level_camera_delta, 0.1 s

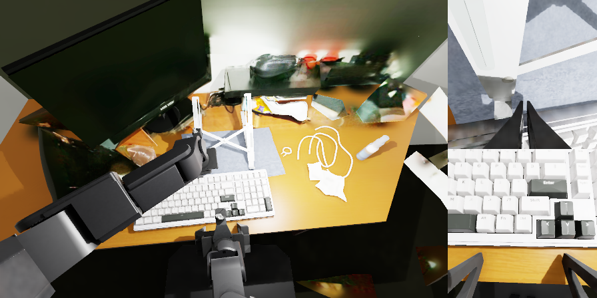R -8 610 88, -7 78 62, 99 0 11, 91. L -55 603 268, 20 98 9, 97 -21 10, 4. Base. Camera 624, 0 87 50, 100 0 0

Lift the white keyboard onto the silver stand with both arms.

R499500502500501500501 L501500499499501499501
